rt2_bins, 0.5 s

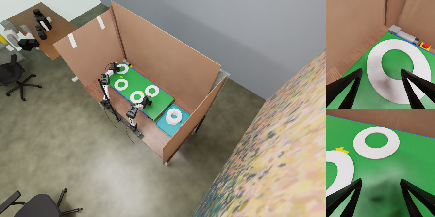R 412 -115 102, 71 29 -65, 38 -93 0, 80. L 499 616 114, 61 47 -64, 61 -79 0, 80. Camera -278 -984 2001, 34 30 -89, 66 -75 0

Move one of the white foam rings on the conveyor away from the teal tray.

0 134 74 127 129 128 97 35 114 71 127 129 128 97 34
